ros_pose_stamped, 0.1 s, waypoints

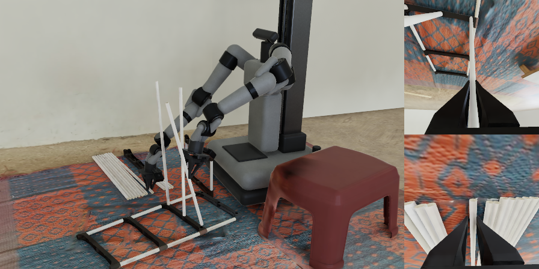R 525 -126 13, 10 3 -99, 97 20 10, 16. L 472 337 280, 30 16 -94, -46 89 0, 11. Camera 915 1701 966, -32 -88 -34, -94 34 0
right_pose: {position: {x: 0.5253, y: -0.1258, z: 0.0128}, orientation: {x: 0.630, y: 0.775, z: 0.044, w: 0.028}}
right_gripper: {position: 0.0160}
left_pose: {position: {x: 0.4715, y: 0.3372, z: 0.2797}, orientation: {x: -0.235, y: 0.957, z: 0.041, w: 0.167}}
left_gripper: {position: 0.0110}

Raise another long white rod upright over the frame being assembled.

right_pose: {position: {x: 0.5232, y: -0.1303, z: 0.0110}, orientation: {x: 0.631, y: 0.774, z: 0.043, w: 0.031}}
right_gripper: {position: 0.0181}
left_pose: {position: {x: 0.4712, y: 0.3376, z: 0.2737}, orientation: {x: -0.234, y: 0.956, z: 0.043, w: 0.169}}
left_gripper: {position: 0.0000}
